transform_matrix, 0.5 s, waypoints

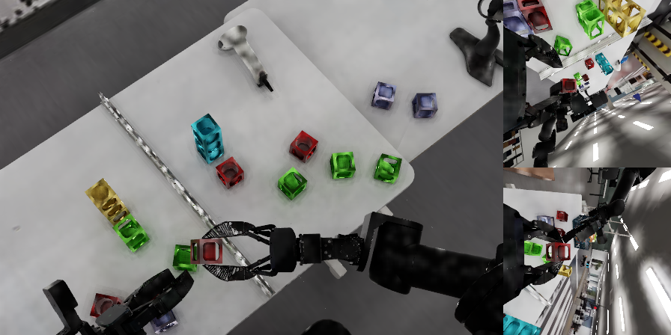R 377 -69 158, 63 77 -5, 76 -61 22, 44. L 375 -1 165, 10 -95 -30, -48 -31 82, 73. Camera 153 16 1167, 28 -23 -93, -64 -77 0
right matrix: -0.133 0.763 0.632 0.377 0.178 -0.609 0.773 -0.069 0.975 0.215 -0.055 0.158; gripper: 0.044
left matrix: 0.873 -0.478 0.097 0.375 -0.062 -0.306 -0.950 -0.001 0.483 0.824 -0.297 0.165; gripper: 0.073

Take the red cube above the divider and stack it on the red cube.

right matrix: 0.211 0.420 0.883 0.441 0.158 -0.906 0.393 -0.147 0.965 0.057 -0.258 0.135; gripper: 0.000
left matrix: 0.673 -0.709 0.212 0.418 -0.399 -0.589 -0.702 0.094 0.623 0.388 -0.680 0.123; gripper: 0.075
